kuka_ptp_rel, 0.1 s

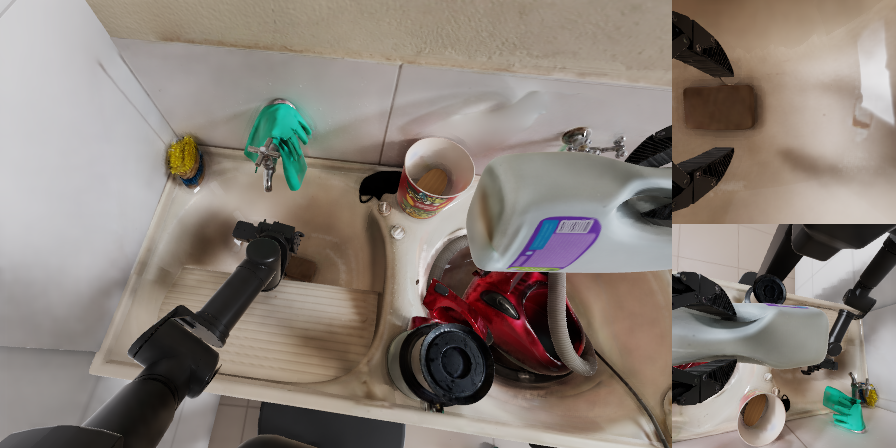R joints -152 -65 126 -94 -48 29 101, 392 -299 458, -14 48 -87, 99 7 -12, 55. L joints -28 11 -32 -53 113 -11 68, 459 208 -198, 5 4 -100, 99 -14 4, 88. Camera 174 13 757, 41 6 -91, 14 -99 0

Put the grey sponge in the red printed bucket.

R: GRIP(15.0)
L: PTP_REL {A1 -2.04, A2 -1.61, A3 -0.22, A4 6.34, A5 0.27, A6 1.38, A7 -3.42}
L: GRIP(88.1)
